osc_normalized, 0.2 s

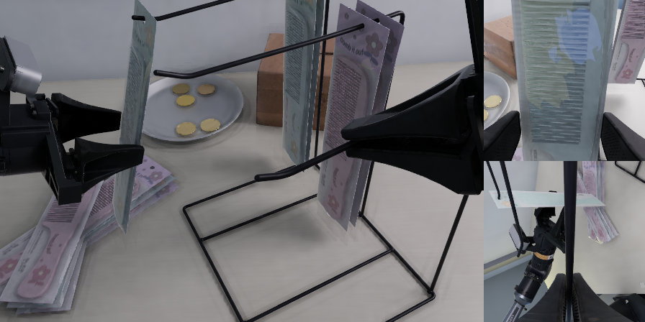R 197 -105 283, 43 78 -46, -43 -27 -86, 4. L 347 109 160, 47 -81 -34, -86 -50 0, 60. Camera 5 -34 450, 72 3 -69, 0 -100 -4

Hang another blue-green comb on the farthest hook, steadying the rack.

[0.000, 0.000, 0.000, 0.000, 0.000, 0.000, 1.00, 0.031, -0.055, -0.019, -0.023, -0.015, -0.004, -0.10]
